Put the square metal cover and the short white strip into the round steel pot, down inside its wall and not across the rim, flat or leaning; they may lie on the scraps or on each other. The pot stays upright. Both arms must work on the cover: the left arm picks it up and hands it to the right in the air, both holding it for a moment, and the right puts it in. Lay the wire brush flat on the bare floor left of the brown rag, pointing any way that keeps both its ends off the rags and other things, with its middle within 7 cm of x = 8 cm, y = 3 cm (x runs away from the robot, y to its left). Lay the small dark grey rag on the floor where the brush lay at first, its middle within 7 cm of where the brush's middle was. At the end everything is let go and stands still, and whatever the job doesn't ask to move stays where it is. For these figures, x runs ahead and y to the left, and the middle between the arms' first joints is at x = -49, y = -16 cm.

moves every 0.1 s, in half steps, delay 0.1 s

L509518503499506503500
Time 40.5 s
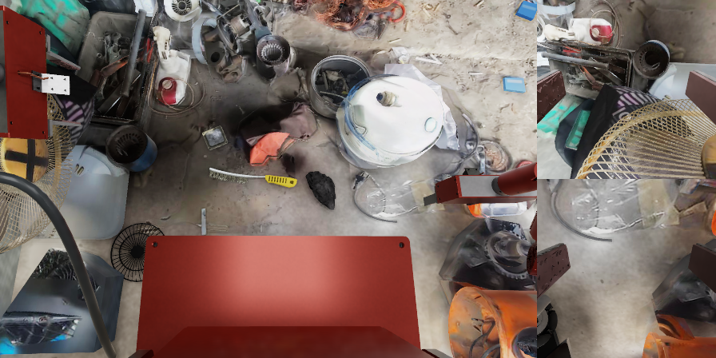C576 R610689283500600501600500502094e639661248 L414637321499595532498532405094e392533241

L521538503497512507500
L537570509498522511500
L550594515498530516500e520544575
L558612515495536518500e532558589
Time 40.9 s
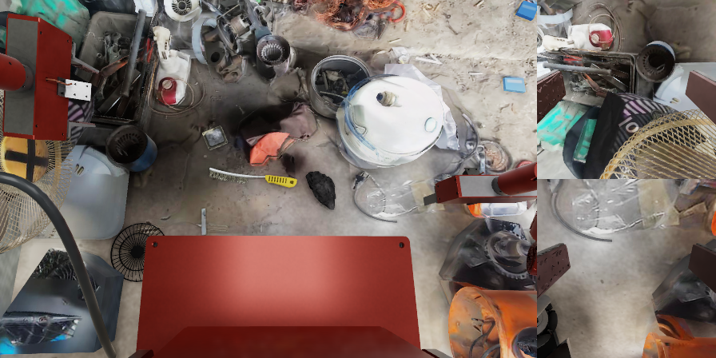C576 R610689283500600501600500502094e639661248 L419646324498594533486532406094e397537248

L561620517496540519500
L563624516496540519500
L563622516494540520500
L563622516494538520500
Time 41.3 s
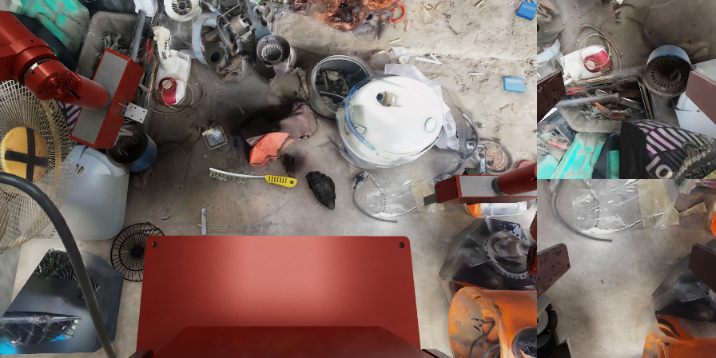C576 R610689283500600501600500502094e639661248 L431670329493594532457527414094e409550265

L565624515496538519500
L564624513496540519500
L564622513494540520500e557618547
L564622513496538519500e545628540
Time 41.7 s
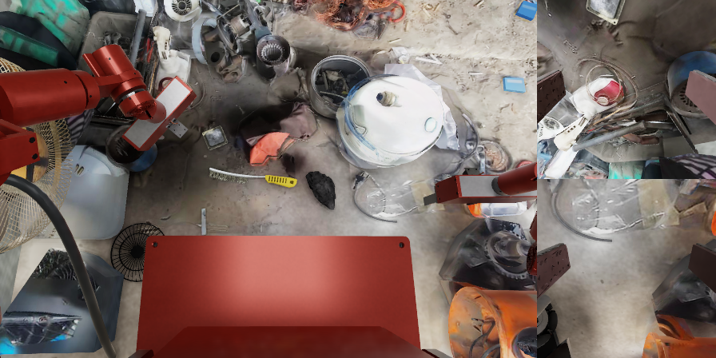C576 R610689283500600501600500502094e639661248 L444695334489594533431517430094e425570277

L564624513495538518500
L559616510495536518500
L554606506495530515500
L540576503496522512500e514602500
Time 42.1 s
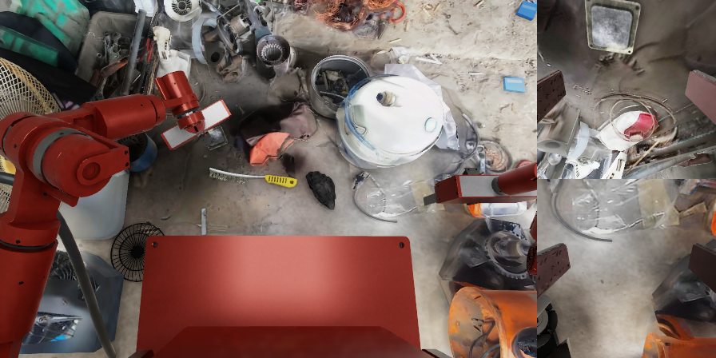C576 R610689283500600501600500502094e639661248 L456718339486593535413506450094e433595282

L527552497497514507500e500576500
L513530494498506504500
L507510493
L503504493
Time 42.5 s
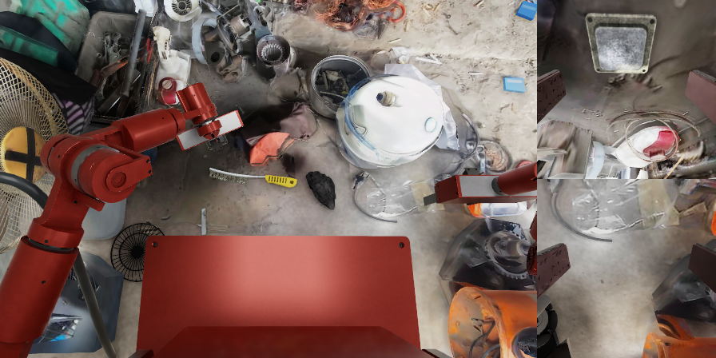C576 R610689283500600501600500502094e639661248 L460727340484592535409500458094e435609282

L503504493
L505504492
L505502492
L502502496
hold
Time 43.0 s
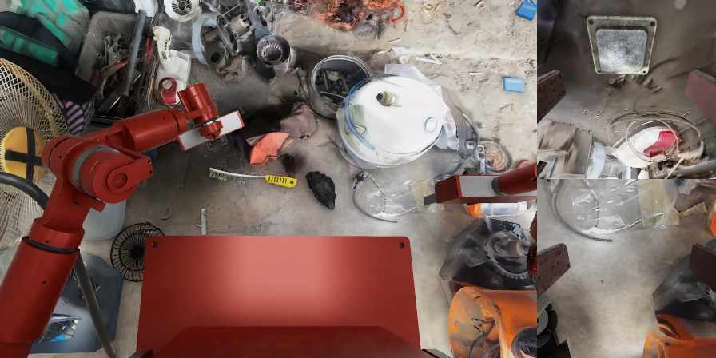C576 R610689283500600501600500502094e639661248 L460727340484592535409500458094e436610282

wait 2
L501518504500502500500
L501538509500504500500
L502544506499504498492
L500540507499502498492e486558493
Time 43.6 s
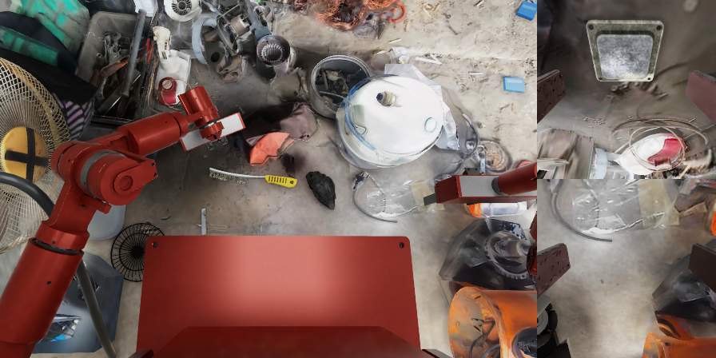C576 R610689283500600501600500502094e639661248 L461732341485592535408500460092e435615281

L501528504e487548494
L497520499
L500514500
L500512500
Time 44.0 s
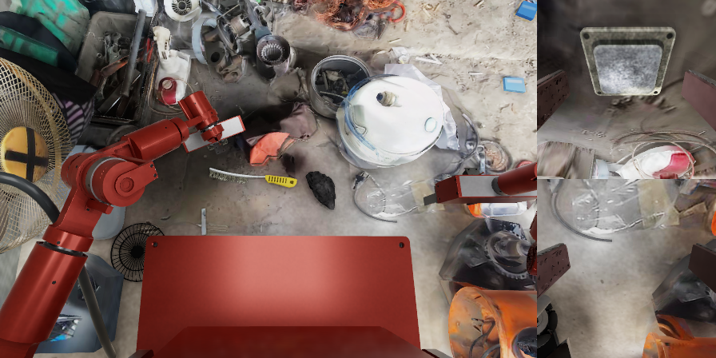C576 R610689283500600501600500502094e639661248 L461737342486593535408501460087e434622280

L500508500
hold
hold
hold
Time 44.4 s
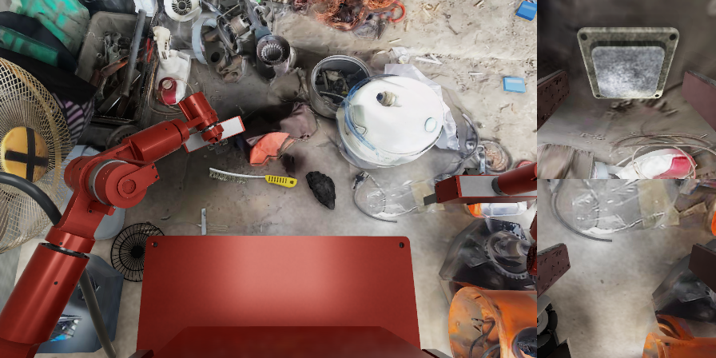C576 R610689283500600501600500502094e639661248 L461738342486593535408501460087e434624280

hold
L497510499500500500492
L496518501501500502492
L497514499501500502460
L500504500500500500460
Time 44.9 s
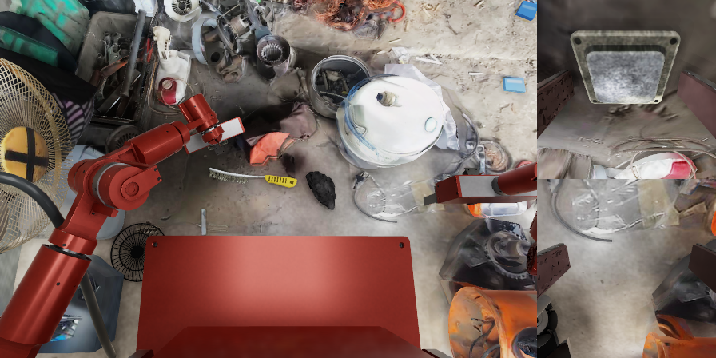C576 R610689283500600501600500502094e639661248 L460740342485592535408501460073e434626279

L500502500500500500460
L500500500500500500460
L501500497500500500460
L499502498500500500460
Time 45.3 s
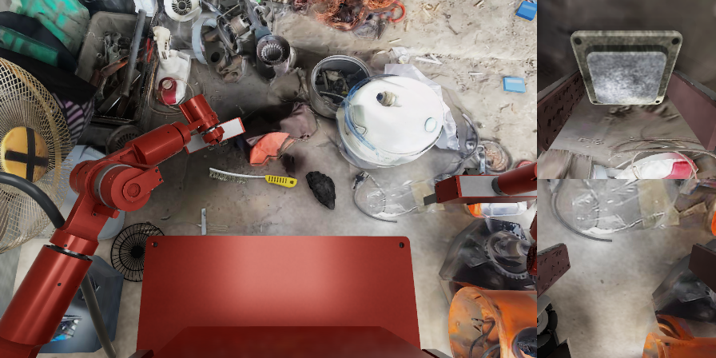C576 R610689283500600501600500502094e639661248 L460740342485592536408500460065e434626279

L501484497
L505468492
L505448490e481446519
L507436488e475436521
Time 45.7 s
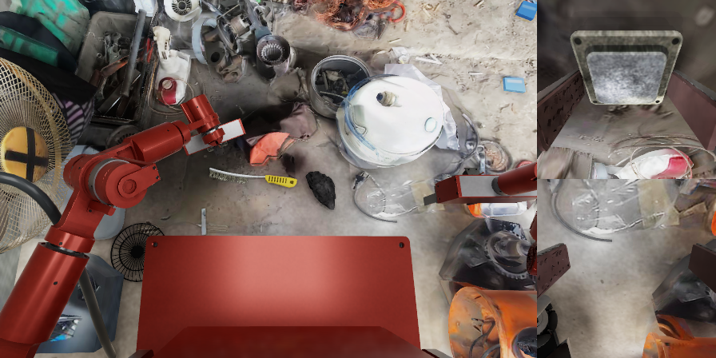C576 R610689283500600501600500502094e639661248 L461737340485592535408500461065e434622280

L505444492
L504460495
L501480497
L500494500
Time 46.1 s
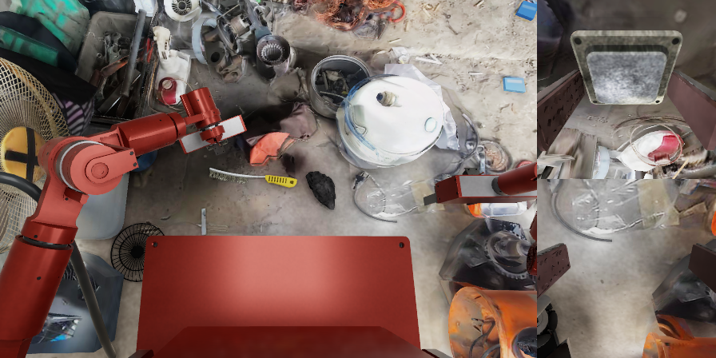C576 R610689283500600501600500502094e639661248 L462727338485592535408500461065e431612283

hold
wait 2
R485494507502498506500 L509486496503510501490
R471488514504494514500 L520474494507520503490
R448478527506490524492 L537452490514536507490
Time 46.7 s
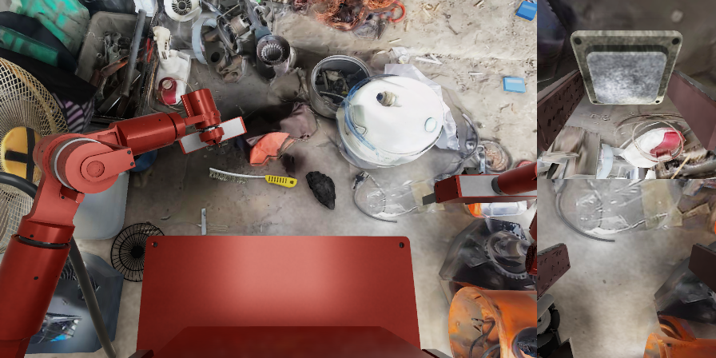C576 R608689283497600502600503503094e638661249 L463725337486592537406500465065e431608283

R429470534509486532492e497490514 L552436485518550510490e509436499
R413462542512484540488e497492514 L563422483522560512490e507432496
R406456547512482545490 L567414482525564512490
R400454548513482546488 L572410479526568514490
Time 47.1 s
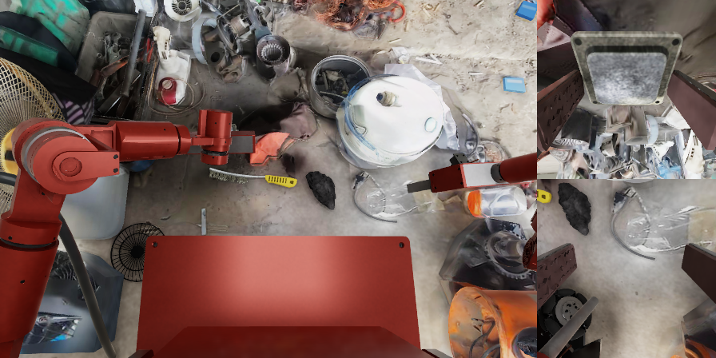C576 R592682291472596507595527514082e636660251 L474712333496585552400495501065e434595282

R398454549513482546490 L571410477526568514490e502436489
R398454549513482546488 L571410477525568512490e482448495
R399454547513482546490 L571412477525568512490
R399454547513482546488 L572410479526568511490
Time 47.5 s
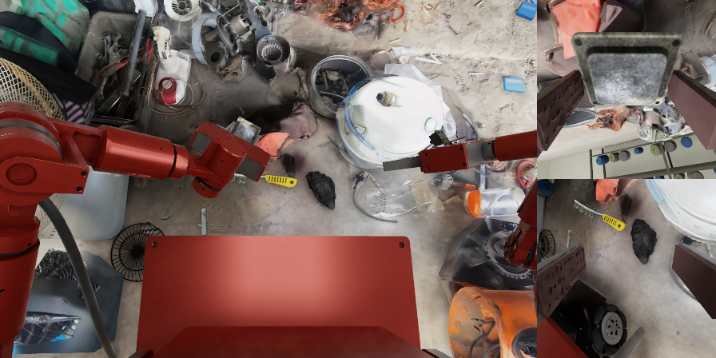C576 R571672302440579510578555531067e628662254 L489694328518575563414481548065e435581280

R400454548513482546490 L573412476526566511490e471452492
R402454547512482547488 L572412475525566512490e462456493
R401454545512480547490 L569414474525566512490
R412458541512484540490 L562420479522558512490
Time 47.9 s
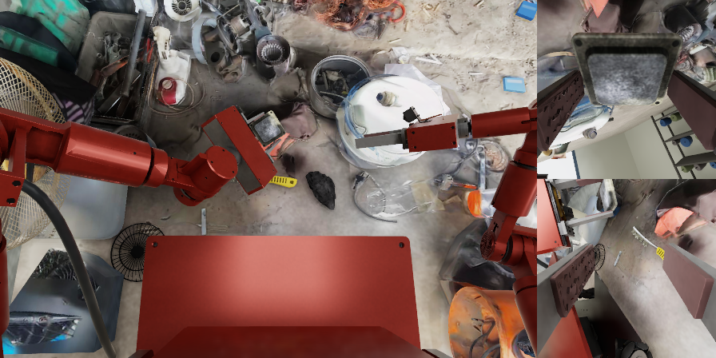C576 R550663312416553506550573546052e618663256 L504676323544566561450462578065e431570277

R425462535510486534493 L555432481518552510490
R447474525506490524494 L537450488513536506490e482474490
R465482516504494517500 L523468492509524503490e482488498
R483492506503498508500 L511486495503510501490
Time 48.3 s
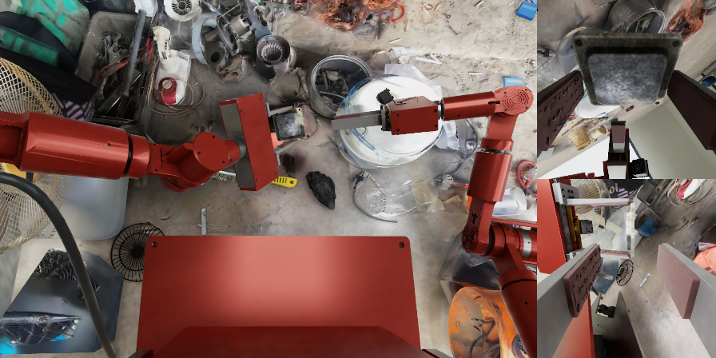C576 R536656318406533501528579554043e609662259 L514663320559563551480449584065e429561273

R496498501 L503496498
hold
hold
hold
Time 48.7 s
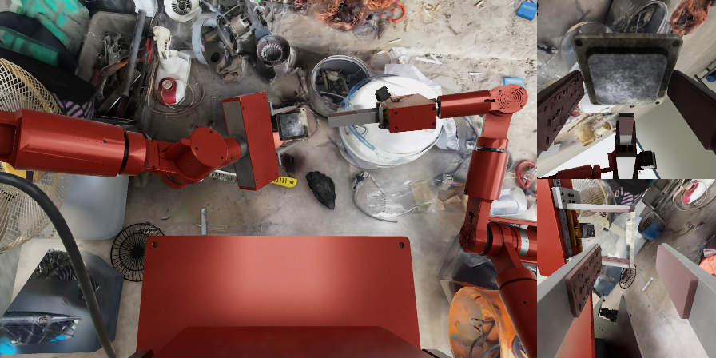C576 R535655319405531500526579555042e608662259 L516662319560562550483449584065e428561273

hold
R479502504
R458504508
R440508510500498500494
R430512510501498502494
R440512503500500500492
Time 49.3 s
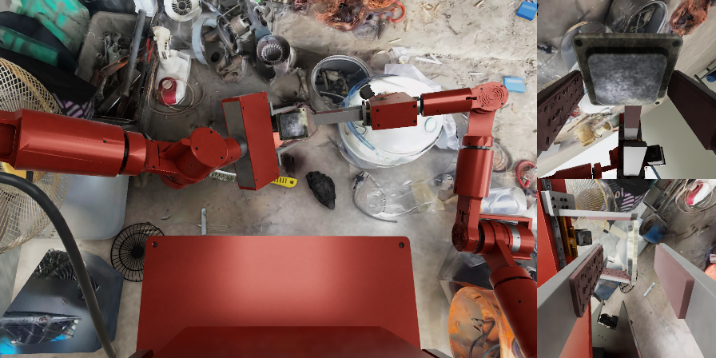C576 R525656321405531500526579555038e603661260 L516662319560562550483449584065e428561273

R457512500500500500493
R478506500500500500466
R494502499500500500468
R500502500500500500484
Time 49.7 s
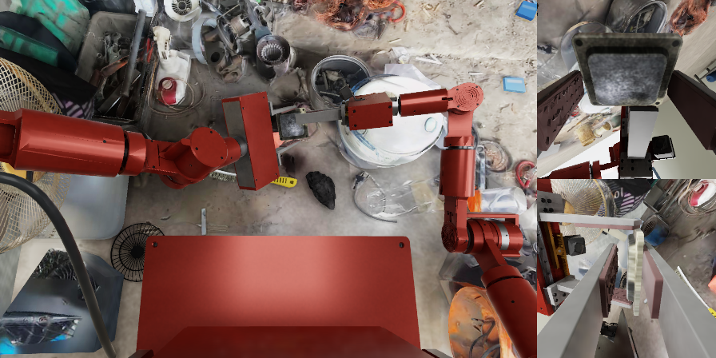C576 R518659321405531501526579555013e599661260 L516662319560562550483449584065e428561273

R499500498500500500492
R499498498500498500492
R500498500501498502492
hold
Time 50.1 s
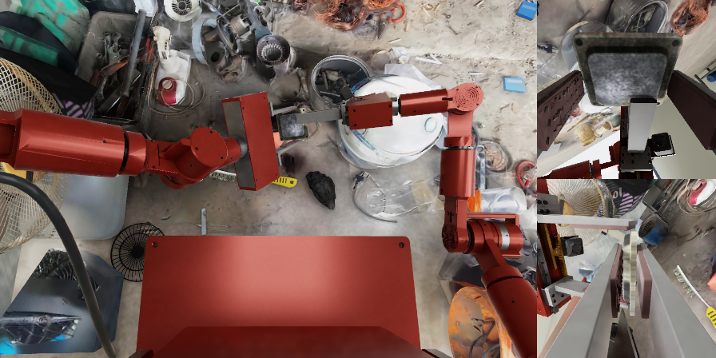C576 R518659321405531500527580554009e599661260 L516662319560562550483449584065e428561273

hold
hold
hold
L500500500500500500523
L500500500500500500523
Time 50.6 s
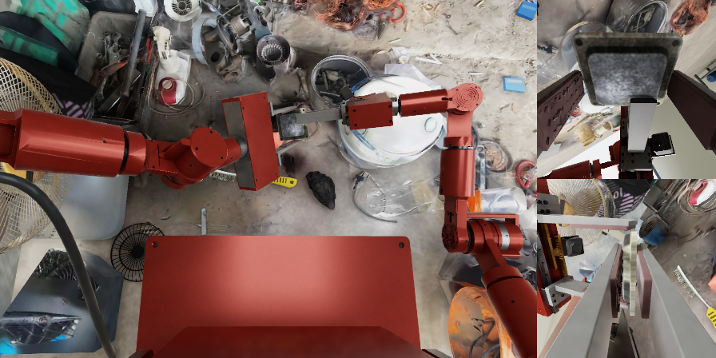C576 R518659321405531500526579555009e599661260 L516662319560562550483449584067e428561273

L500500500501500502516
hold
hold
hold
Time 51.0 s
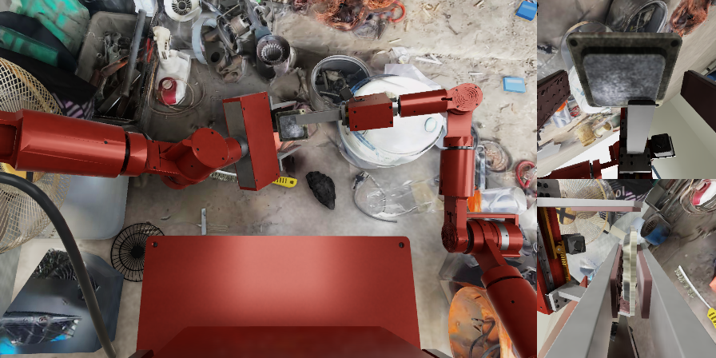C576 R518659321405531499525579556009e599661260 L516662319560562550483449584086e428560272

R518496502501502497492 L489488490
R535492503 L476476482
R544498524506504487492 L462468470500504500500e452470488
R546508544509508477493 L452466462499506503500e442466485
R543522577517516460492 L449498462498520508500
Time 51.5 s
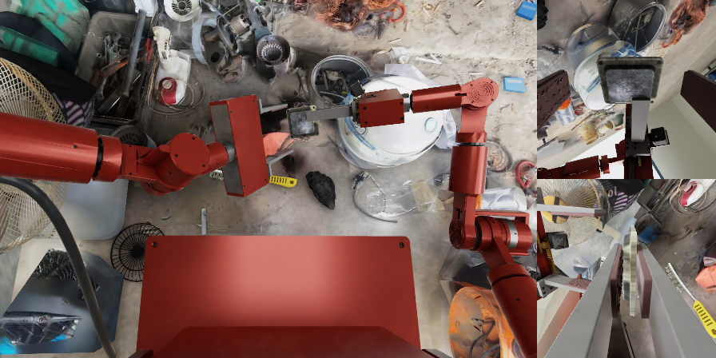C576 R525658324407537503532576557009e602659262 L509657314560563549485448584086e422556271

R538536599524520446492 L448532464497532514500
R541540611528522441492 L440570463495544522500
R544544615527522439492 L435592459494556528500
R546552611526522438492 L429602458494560530494
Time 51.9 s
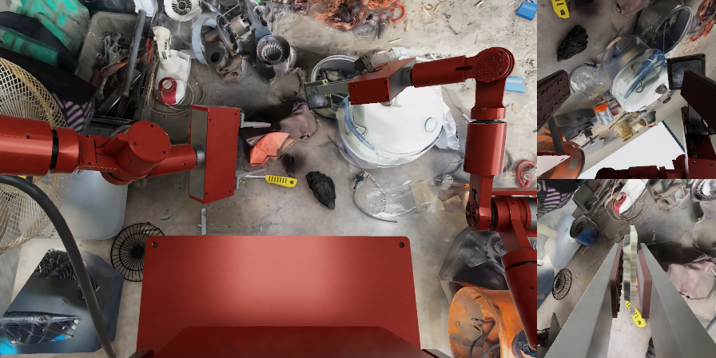C576 R534666345430567524565546560009e604649270 L498666306563572531515451586086e415554270

R547558605527522439492 L429604458494562530494
R551570593527520442492e453484509 L429606458494562530494
R552580583525518443493e443494501 L428606456494562530500
R544578567521516451492 L428606456494562530500
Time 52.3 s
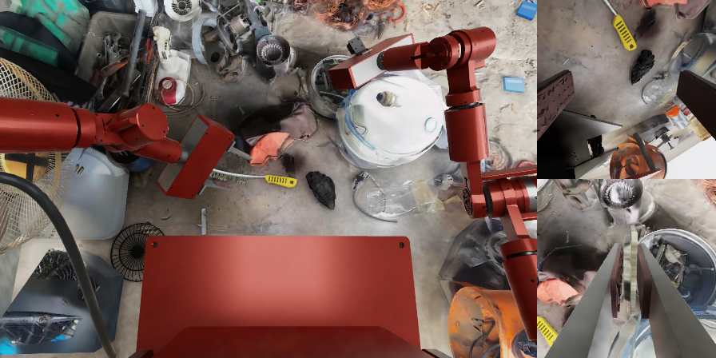C576 R544680367470582548585501553009e598642275 L483688298552585500561463570079e421562274

R542576554518514457492 L427606454494562530500
R530554535513510472493 L427606454492562532494
R518536520510506482493 L428604456492562532495
R507516510505502492493 L435594459493556526500e542582513
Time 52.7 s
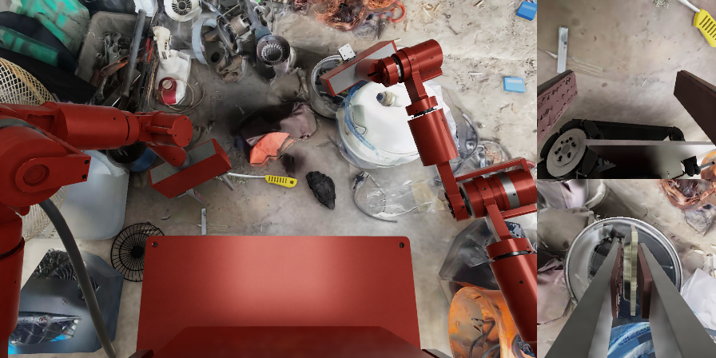C576 R552694376496581559586473543009e590642274 L468710289526594478592483535075e433576278

R501504502 L443586463494552523500e530578509
Re487506494 L458562475496536517500
Re486506493 L474540481498524511500
L487518492499512506500
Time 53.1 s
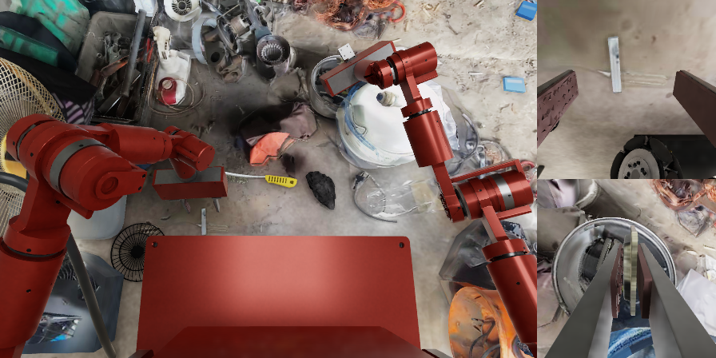C576 R553695377498580560586471542009e588642274 L457725282502595469600499504074e440590280

L497504499
hold
hold
hold
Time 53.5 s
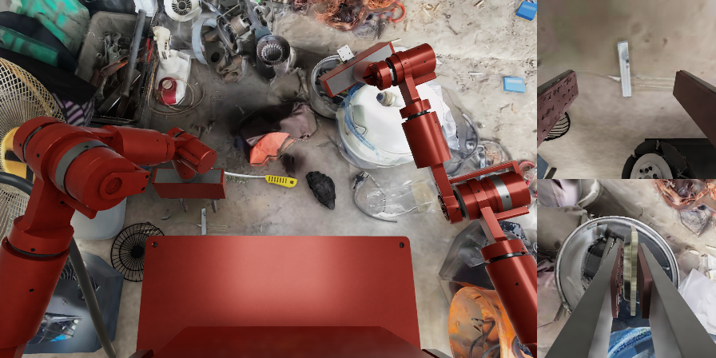C576 R552695377498580559586471542009e588643273 L456727283500595470600500500074e440592280

hold
hold
hold
R501512502 L499520491500496500485
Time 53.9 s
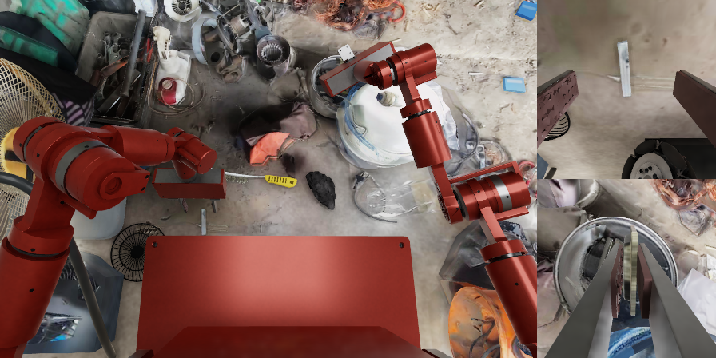C576 R553695377498580560586471542009e588643273 L456727283500595470600500500074e440593280

R501524502 L498540482500492500485
R504540502498500497493 L497546478498490501484
R505548504 L499544479500492500488e479538509
R504538502 L500530488500496500494e473528510
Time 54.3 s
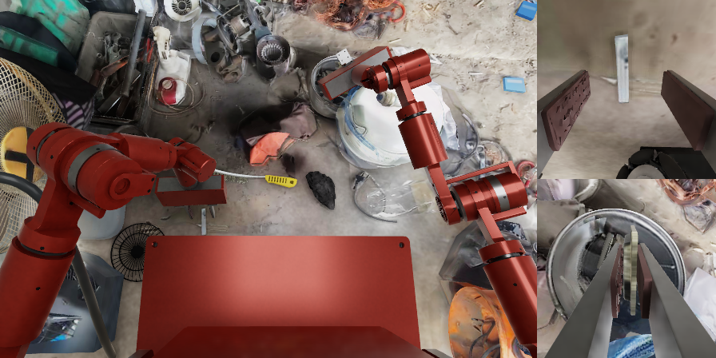C576 R553701378499581559586470542009e587643273 L456734279502595469600501506053e440597281

R501528502 L499516496
R501520502 L499512498
R501514502 L499512498
R501510502 L500506500e476512506
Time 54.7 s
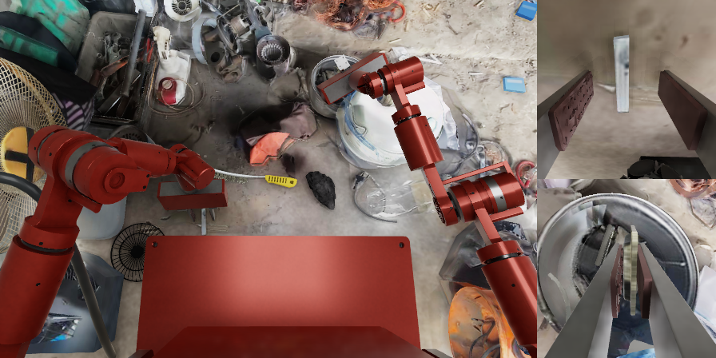C576 R554707378499581559586470542009e586643273 L456738278502595469600500507050e436602282

R500512500 Le468508509
R500506500
hold
hold
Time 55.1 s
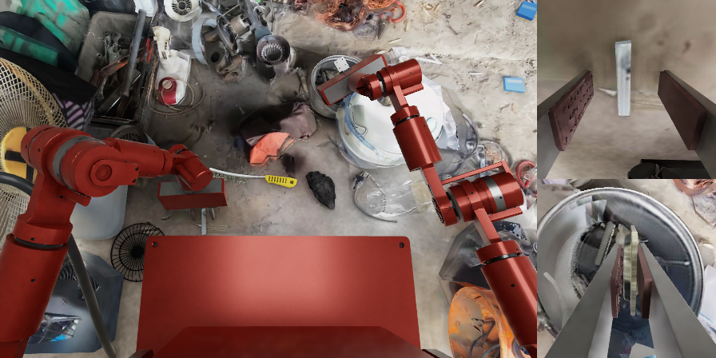C576 R554709378500581559586470542009e585643273 L456738278502595469600501507050e433603283

hold
L497510499500500500484
L497518499500500500484
R500500500499500498519 L499512498500500500460
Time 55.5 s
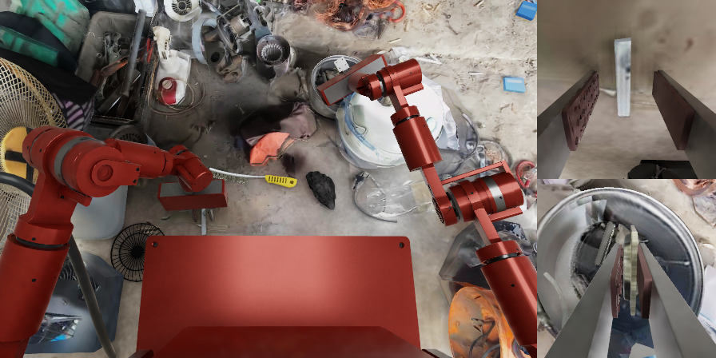C576 R554709378500581559586470542009e585643273 L456740278502595469600501507039e433604283

R500500500501500497519 L500504500500500500464e489506502
R500500500502500499510 L498500501500500500480e489502502
R500500500 L500500500500500500491
L500500500500500500491
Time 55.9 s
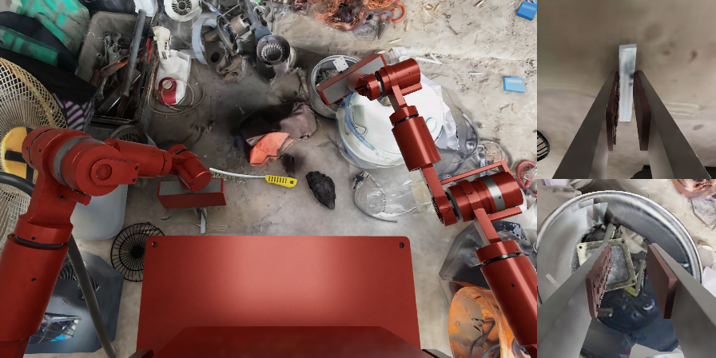C576 R553708378500581559585469542027e585643273 L455740279501595470600501507010e432605283

L505502492499500498491
L502502496
hold
hold
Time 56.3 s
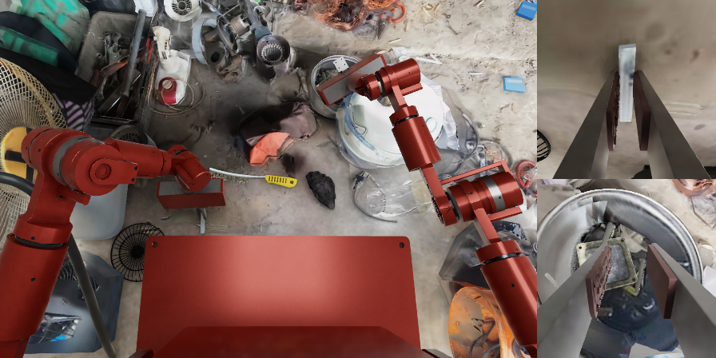C576 R554708378500581559585469542027e585643273 L455740279501595470600501507010e432604283

hold
R498482497 L499484503
R494464494 L500470507
R492444491 L500452512
R491430489 L502440513e473456506
R493442493 L500450512e470468505
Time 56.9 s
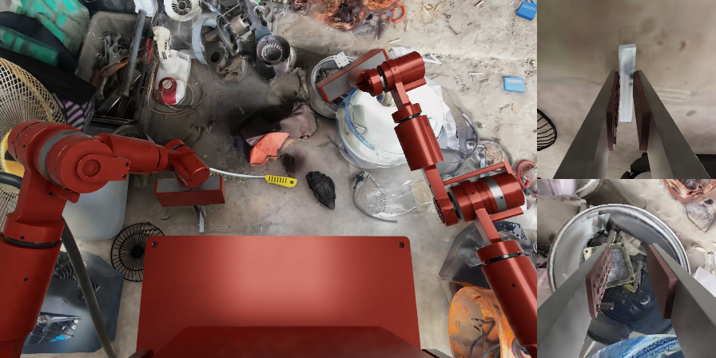C576 R552700376500581559585469543027e586643273 L455733280501595469600501507010e431599283

R494458494 L499466510
R498480497 L501484504
R500494500 L501496502
hold
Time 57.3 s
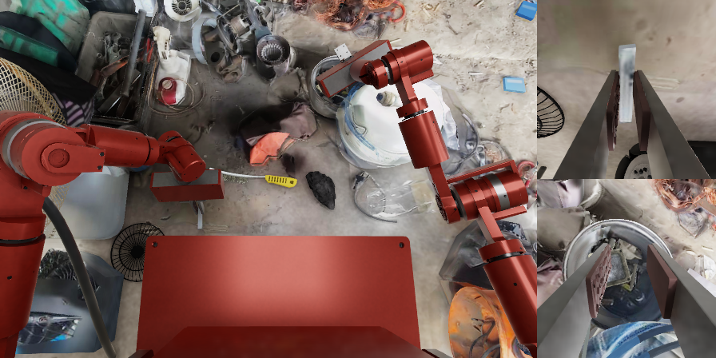C576 R551692376500580559585469542027e586642273 L455727281502595470600500507010e427594284

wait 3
R496490493499498506500 L512488507501490497492
R493482485495496510500 L521476515500480493492
R488466474491494520500 L541454526503464486492
R484454465489492526500 L556438535504450481492
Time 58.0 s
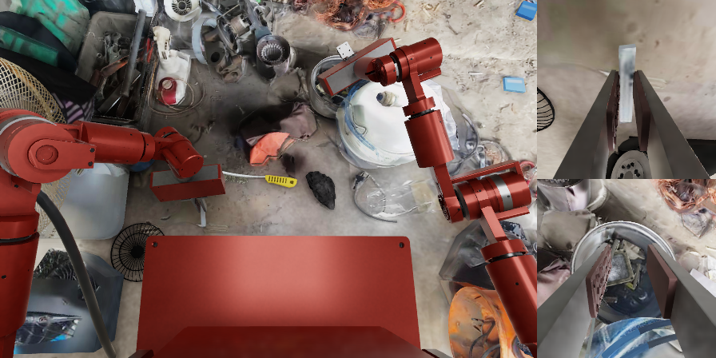C576 R550689374494582557586475545027e589642274 L458723283508595471598497518010e424591284

R481444453484488534500 L568424546505440475492e446444494
R477436443481486541500 L573418550506436472492e452440488
R478436433482484545500e520516490 L575416554508434471492
R476438427481484548500e513520487 L574414552507432474492
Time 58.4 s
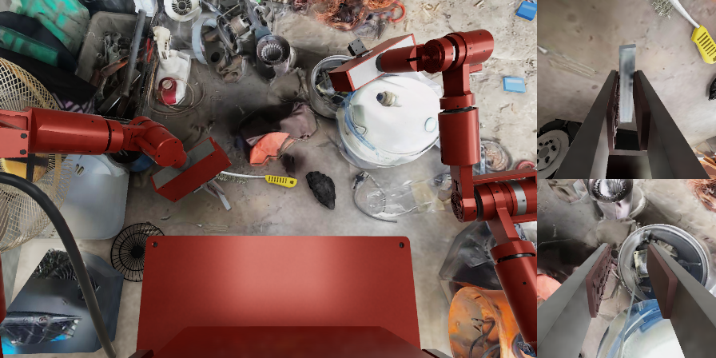C576 R545676363467583545584504554027e595644273 L473708292536592485579479558010e416580282

R476448420478484550504 L574414552507434474492
R478450419478482550500 L574414552506434472492
R479458413478482550505 L573416550506434472492
R480460410479484549500 L573414553507434474492
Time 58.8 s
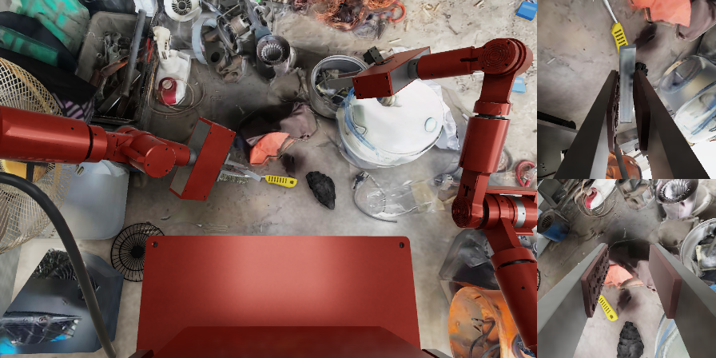C576 R540665346434570526568542561031e598649270 L489690303556582512535463586010e419566277

R483466411479484549505 L572416551507434474492
R484468413479482549500 L572416551507434474492
R487476425481486541500 L563426542506442477492e569472460
R488480438486488533500 L556434538507450481492e555482467
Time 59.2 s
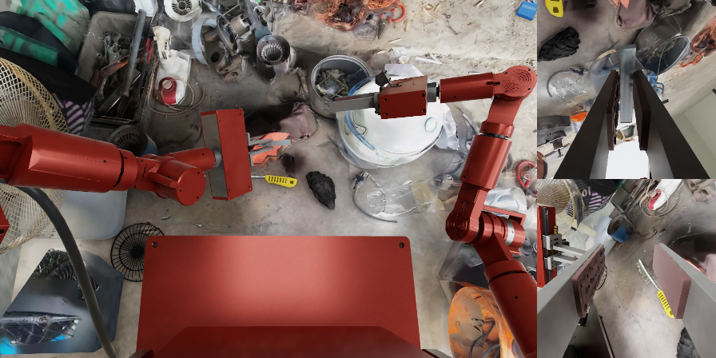C576 R537658327411545508541570559037e599657264 L505672314557569544483458589010e435557268

R492486458490492521500 L536456526503462486492
R494490473493496514500 L525470517502476489492
R497496488497498507500 L510486508501488494492
L503496501
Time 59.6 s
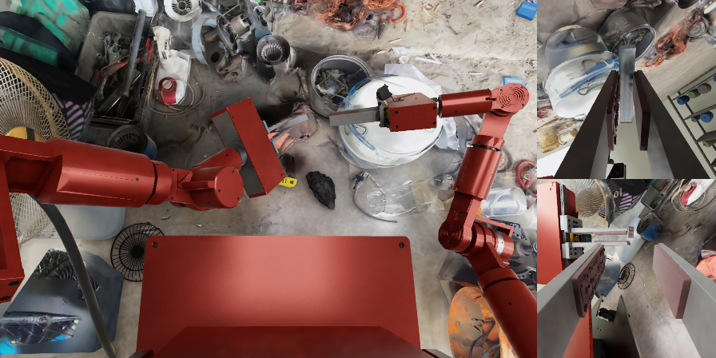C576 R535655319405531501526579556037e597661260 L512663319551562559458458580010e442555264

hold
Le492502505
R482504505
R464508507 Le505498497
